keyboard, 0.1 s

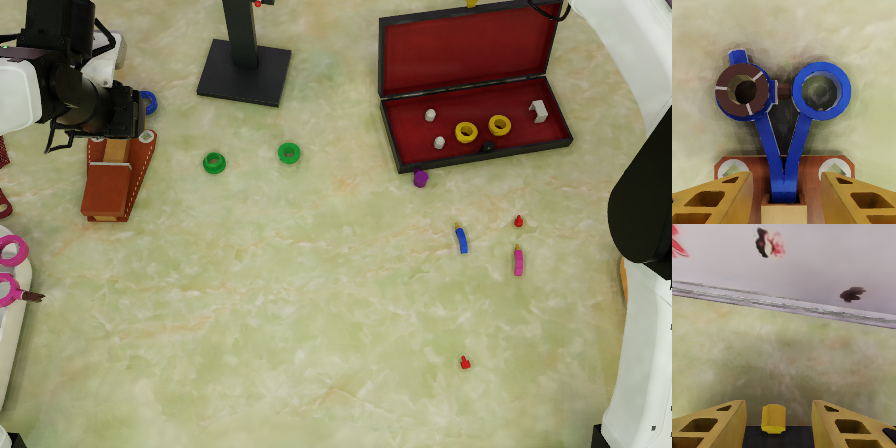R 205 531 604, -13 72 68, 98 0 19, 33. L -268 663 459, 1 89 45, 100 0 -2, 34. Camera 707, 3 91 42, 100 -4 0

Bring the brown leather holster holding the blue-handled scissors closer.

L> f2 w1 x1
